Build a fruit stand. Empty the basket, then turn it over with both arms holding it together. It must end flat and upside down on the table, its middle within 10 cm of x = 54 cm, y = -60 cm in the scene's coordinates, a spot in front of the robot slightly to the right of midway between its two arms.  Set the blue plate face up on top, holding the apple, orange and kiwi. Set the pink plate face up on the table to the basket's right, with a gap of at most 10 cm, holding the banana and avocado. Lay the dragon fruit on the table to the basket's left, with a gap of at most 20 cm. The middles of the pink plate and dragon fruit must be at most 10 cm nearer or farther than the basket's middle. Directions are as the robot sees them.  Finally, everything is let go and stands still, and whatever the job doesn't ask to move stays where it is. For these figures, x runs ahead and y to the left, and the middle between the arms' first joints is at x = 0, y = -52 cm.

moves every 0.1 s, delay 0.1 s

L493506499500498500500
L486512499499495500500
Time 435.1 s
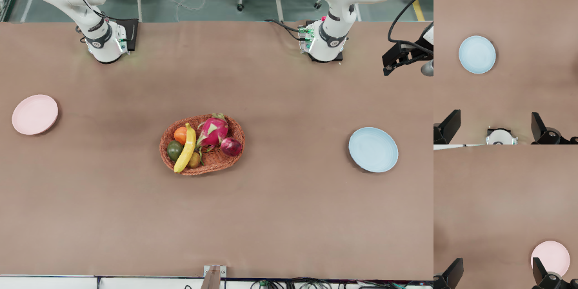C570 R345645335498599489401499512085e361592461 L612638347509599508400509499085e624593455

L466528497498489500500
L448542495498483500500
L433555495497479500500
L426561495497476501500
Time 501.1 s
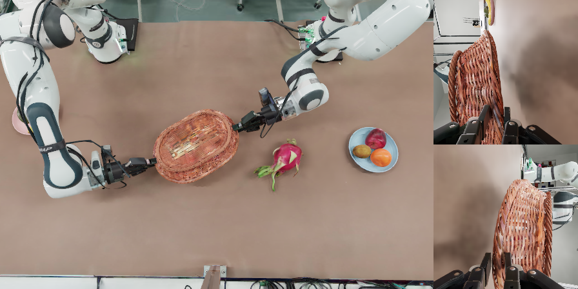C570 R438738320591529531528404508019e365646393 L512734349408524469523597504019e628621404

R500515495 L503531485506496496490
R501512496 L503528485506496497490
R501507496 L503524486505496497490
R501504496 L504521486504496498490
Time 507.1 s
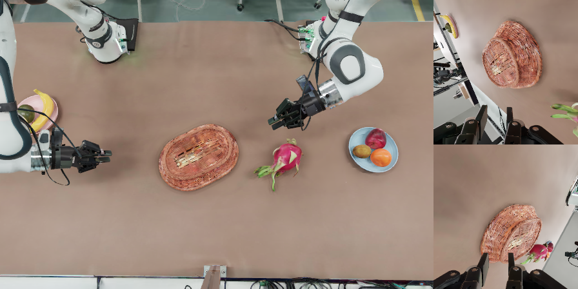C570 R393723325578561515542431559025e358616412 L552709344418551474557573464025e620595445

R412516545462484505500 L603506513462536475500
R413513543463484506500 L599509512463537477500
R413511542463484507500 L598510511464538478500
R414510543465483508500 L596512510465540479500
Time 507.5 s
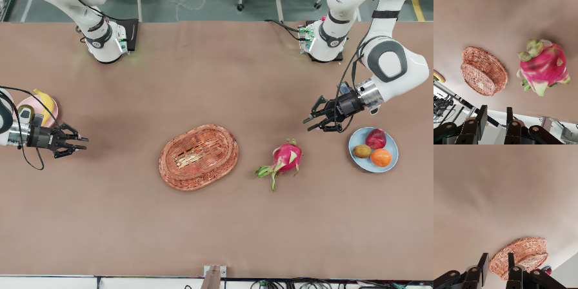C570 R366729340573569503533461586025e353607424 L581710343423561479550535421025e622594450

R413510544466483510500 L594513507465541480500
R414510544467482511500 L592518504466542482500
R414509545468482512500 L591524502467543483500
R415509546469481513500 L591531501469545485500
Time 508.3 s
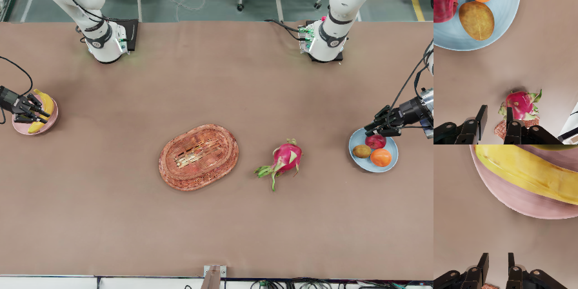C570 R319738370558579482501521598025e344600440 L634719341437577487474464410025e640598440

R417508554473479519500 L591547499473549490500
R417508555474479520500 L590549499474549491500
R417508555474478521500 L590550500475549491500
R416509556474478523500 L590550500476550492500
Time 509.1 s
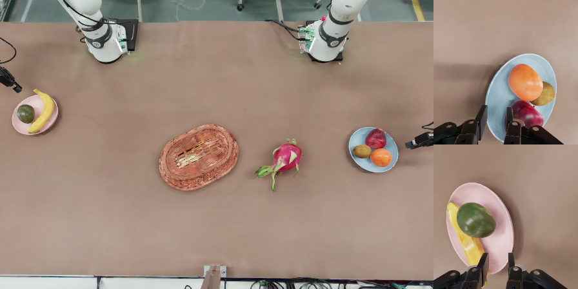C570 R279743407538584462450553568025e334599450 L684743336448585495415448492025e669618424

R481507489497498503500 L506506511501508500500
R481507489498499503500 L503502513502506500500
R480506490498499503500 L503502514502505500500
R481507493 L503503512502504500500
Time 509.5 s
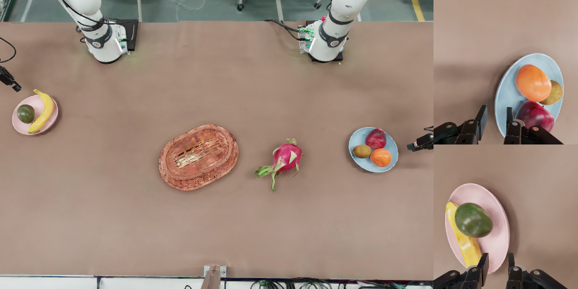C570 R277744406537584460447554565025e333600450 L686745336448585498415448498025e671621423

R485506495 L503503509
R490505498 L502502506
R495502499 L501502503
hold
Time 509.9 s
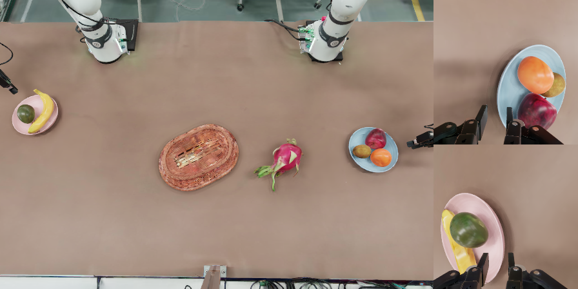C570 R273746405535585461446553565025e331602447 L688745338448586500414448500025e672621423

R502497501 L498501499
R503495501 L498501499
R503495501 L498501499
R503495501
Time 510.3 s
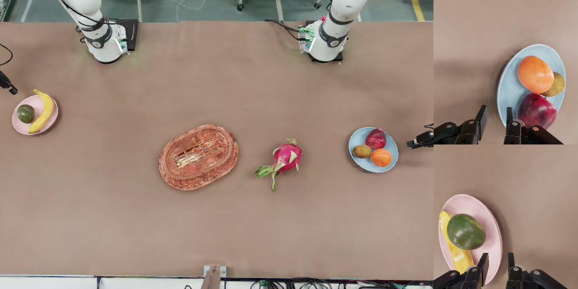C570 R272747405535585461446553565025e330602446 L687745338448585500415448500025e672621423

R503495501
R503495501
R503495500
R503496500
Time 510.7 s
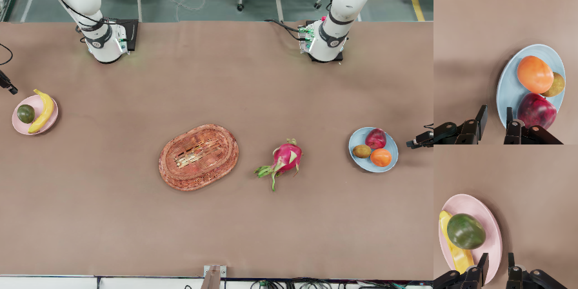C570 R272746405536585460446553565025e330602447 L687746338448585500415448500025e672622423

R503496500
R503497500
R503499501
R503500501
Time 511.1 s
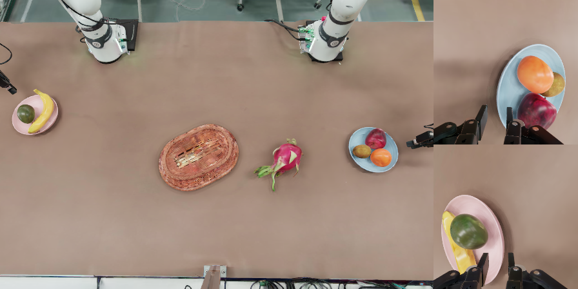C570 R272745405536584460446554565025e331602447 L687746338448585500415448500025e672622423

R502501501
hold
hold
hold
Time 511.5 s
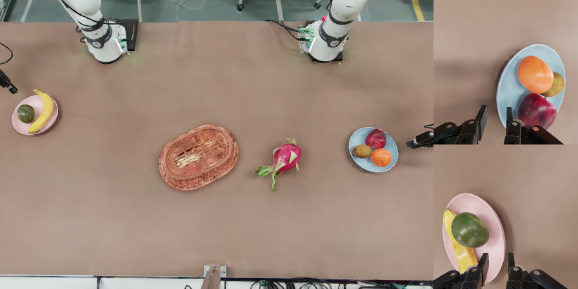C570 R273745405536584460446554565025e331601447 L687746338448585500415448500025e672622423

hold
R500505500 L499503500
R501509498 L498505500
R504519494 L494511500
R507528490 L490517500
R509538487 L485523500
R510545486 L482527500
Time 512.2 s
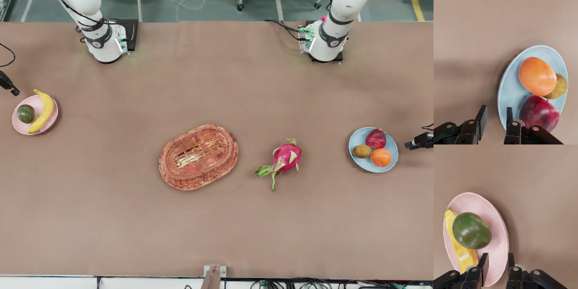C570 R276748402536584458446555564025e330602446 L686749337448585499415448500025e673623422

R505539491 L481529500
R500530496 L480529501
R495520499 L485520501
R492513498 L491511501
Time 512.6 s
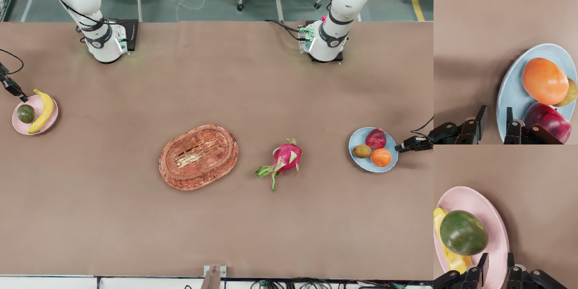C570 R280756400536584459446554564025e328605442 L680758337448585500415448500025e673625420

R492509497 L496504501
R494507497 L498500501
R496506498 L498499501
R499504499 L498499501
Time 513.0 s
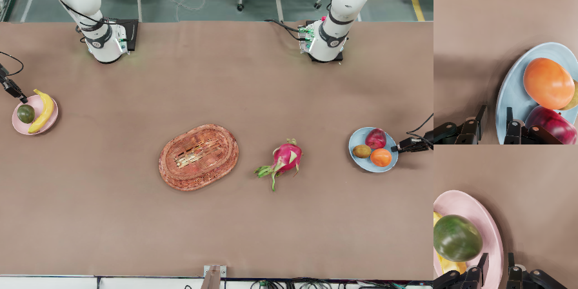C570 R277758400535584460446554565025e326606440 L680759337448585500415448500025e673626419

R501502500501500500475 L498499501
R502500500500500500475 L498499502
R501498501500501500475 L498500502500499500475
R501498501500501500490 L499499502500499500475
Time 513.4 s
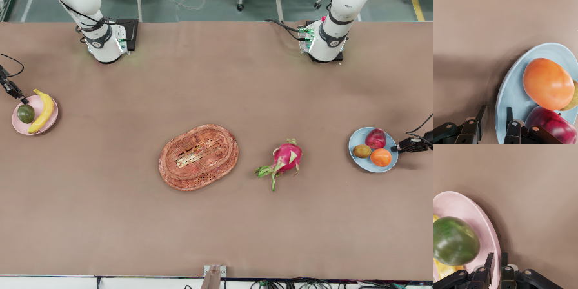C570 R277759399536585460446553565002e326607439 L679759337448585500415448500024e673626419

R501497502 L500498502500499500476
R501497501 L500497501500499500491
R502495501 L500496500
R503492500 L500496500
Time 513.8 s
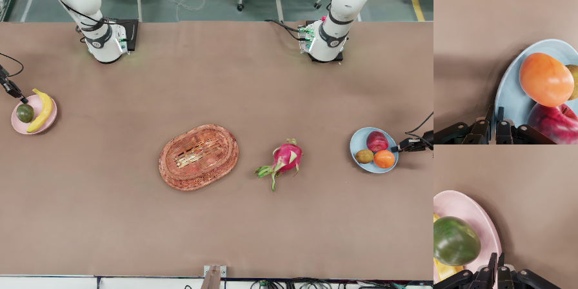C570 R277759400535585460446553565002e326607439 L679759337448585500415448499004e673626419

R504483498 L499493500
R506474497 L499491500
R516466487500499499498 L498483500
R526459478500498499498 L498477501
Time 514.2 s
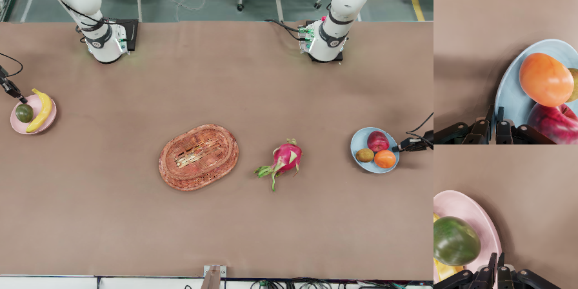C570 R276756398534585460446553565002e328606439 L680758337449586499414449499004e672625420

R542464468500496499498 L496466501
R553471463501496499498 L493457502
R560480461502495499498 L485450502
R561487461502496499498 L478447503
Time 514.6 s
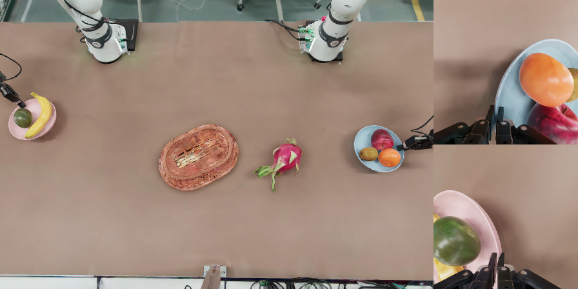C570 R287750386537584461443554562002e334603441 L680749337449586498414449500004e669620422

R560490461501496500498 L463450502
R558491461500497500498 L452454502
R559491463 L441463502
R560490464500498500498 L435469503
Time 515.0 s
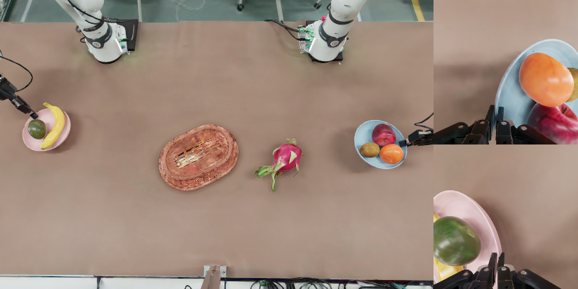C570 R302750374539585464440553560002e340601439 L671736336449586498414449500004e662612426

R561489467 L433474502
R562488468500498500498 L434477501
R563488471500498500498 L435478500
R564488473500498499498 L436478499
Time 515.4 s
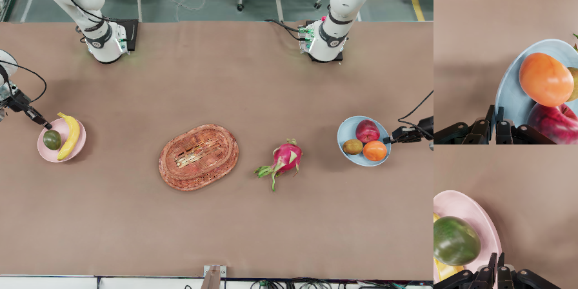C570 R322751361540585466437553557002e346601436 L648728336447585500415447500004e651605430

R565488476500498499498 L436479499
R565488479499498500498 L436479498
R566488482499498500498 L436480497
R567489484500498500498 L436481497
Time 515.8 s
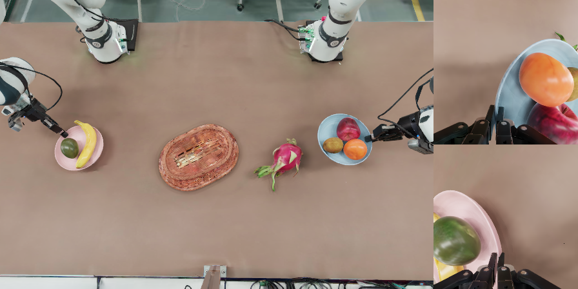C570 R341751352542585467435553555002e352601433 L628723336447585500415447500004e642601433

R568489486500498500498 L435482496
R567489487500497500498 L435483496
R566489489499497500498 L434485496
R565489489499497499498 L433486495
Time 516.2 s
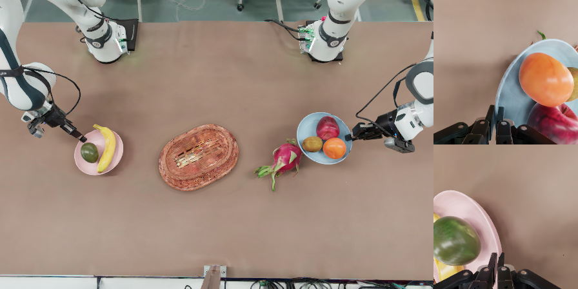C570 R362751348543585470432553552002e358601432 L608720336448585500415448500004e635598435

R557489489 L433488495
R549490489499499499498 L432489494
R535491489 L432491493
R524492489499500499498 L432492493
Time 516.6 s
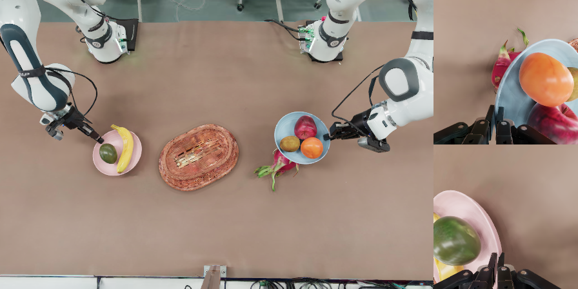C570 R378750347544585471431553549002e362601432 L588718336449586500414449500004e630598436

R513493490 L431493492
R506494491 L429496491
R503494492 L428499489
R503495493 L426503488
